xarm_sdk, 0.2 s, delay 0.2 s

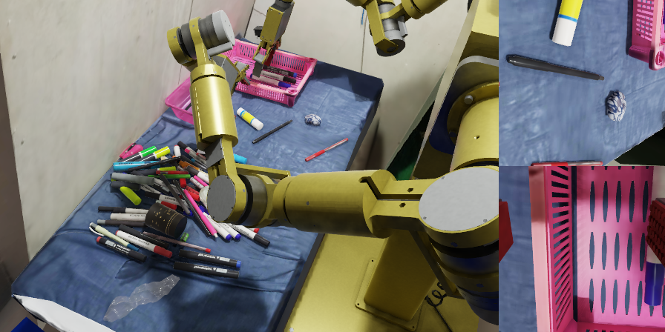R 550 -253 92, 21 13 -97, 1 -99 -14, 66. L 514 -32 148, -2 -60 -80, -5 -80 60, 82. Camera 119 747 865, 29 -61 -74, -91 -43 0
right.set_servo_cartesian([549.8, -252.8, 91.6, -172.0, -12.2, -1.3])
right.set_gripper_position(678)
left.set_servo_cartesian([514.5, -32.1, 148.2, 142.8, -0.6, -3.1])
left.set_gripper_position(837)

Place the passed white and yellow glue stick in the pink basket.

right.set_servo_cartesian([549.9, -252.7, 91.7, -172.0, -12.2, -1.3])
right.set_gripper_position(693)
left.set_servo_cartesian([505.4, -87.9, 69.3, 159.1, -14.9, -16.3])
left.set_gripper_position(850)
